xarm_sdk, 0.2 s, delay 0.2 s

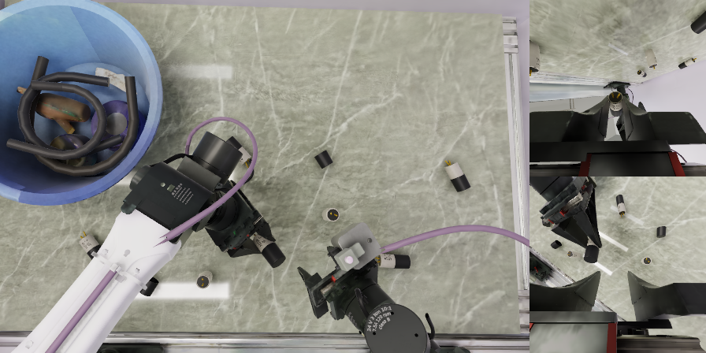R 227 -71 170, 58 51 -64, 54 -82 -16, 56. L 255 18 134, -23 -45 -86, 69 -70 18, 26. Camera 307 29 701, 10 -3 -99, 2 -100 3
right.set_servo_cartesian([226.6, -70.8, 170.2, -166.1, -48.7, 22.9])
right.set_gripper_position(553)
left.set_servo_cartesian([255.2, 18.3, 134.2, 168.0, 28.2, 39.3])
left.set_gripper_position(260)

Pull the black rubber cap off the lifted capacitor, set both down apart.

right.set_servo_cartesian([213.6, -16.7, 174.3, -156.0, -57.2, 10.4])
right.set_gripper_position(554)
left.set_servo_cartesian([255.1, 16.3, 144.2, 165.9, 29.0, 38.2])
left.set_gripper_position(0)
